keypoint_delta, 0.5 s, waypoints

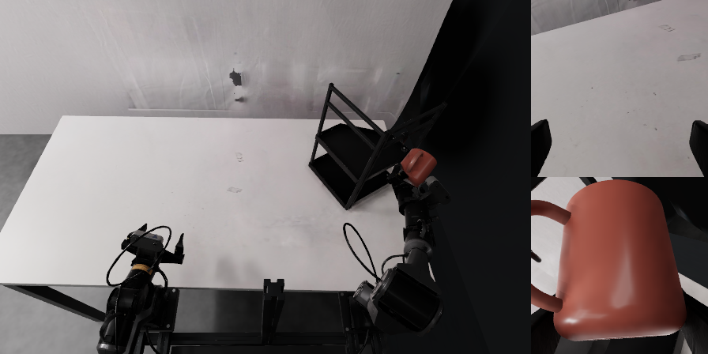R 430 725 503, 26 22 94, 72 60 -34, 83. L -278 806 356, 10 38 92, 96 19 -18, 100. Camera 951, 1 82 57, 100 -2 0

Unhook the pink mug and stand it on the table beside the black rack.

R436487432516442479478373530 L568399556572512407597574485
